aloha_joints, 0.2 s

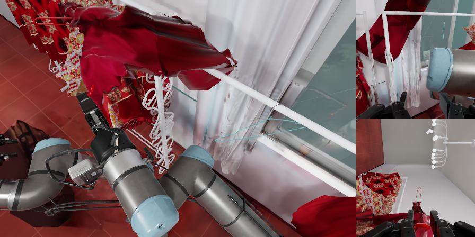R joints 169 -95 73 -157 -105 91, 48 334 1946, 44 90 0, 1 0 100, 29. L joints 36 -133 -15 -189 77 -5, -91 705 1598, 70 -60 -38, -65 -76 0, 54. Camera -127 -2 2360, 48 26 -83, 48 -88 0
[0.627, -2.323, -0.267, -3.297, 1.350, -0.091, 0.62, 2.951, -1.661, 1.270, -2.743, -1.836, 1.584, 0.34]

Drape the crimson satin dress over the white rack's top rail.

[0.627, -2.323, -0.267, -3.297, 1.350, -0.091, 0.62, 2.954, -1.664, 1.285, -2.760, -1.838, 1.576, 0.00]
